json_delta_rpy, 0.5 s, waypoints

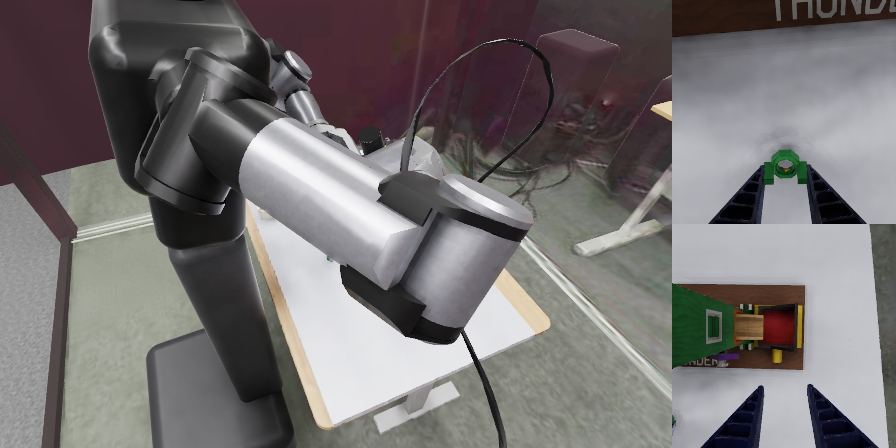R 303 -221 195, 36 0 -93, -8 -100 -4, 34. L 214 -2 30, 0 0 -100, -18 -98 0, 32. Camera -19 -605 821, 26 64 -72, 92 -38 0

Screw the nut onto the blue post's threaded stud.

{"right": {"position": {"x": 101.7, "y": 22.2, "z": 78.8}, "rotation": {"roll": 17.5, "pitch": -1.9, "yaw": -6.4}}, "left": {"position": {"x": 15.4, "y": 6.0, "z": 112.0}, "rotation": {"roll": -5.5, "pitch": -2.4, "yaw": -1.9}, "grip": 0.00}}
